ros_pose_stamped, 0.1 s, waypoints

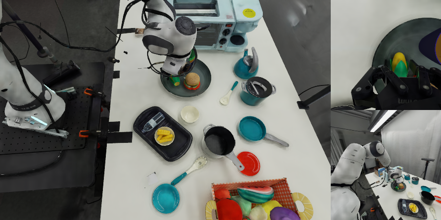R 543 165 33, -5 19 -98, 97 25 0, 59. Camera 459 -379 747, 4 45 -89, 100 -8 0
pose: {position: {x: 0.5427, y: 0.1650, z: 0.0329}, orientation: {x: -0.610, y: -0.786, z: -0.060, w: 0.081}}
gripper: {position: 0.0590}

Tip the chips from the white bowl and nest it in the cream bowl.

pose: {position: {x: 0.5424, y: 0.1188, z: 0.0785}, orientation: {x: -0.643, y: -0.760, z: -0.045, w: 0.086}}
gripper: {position: 0.0549}
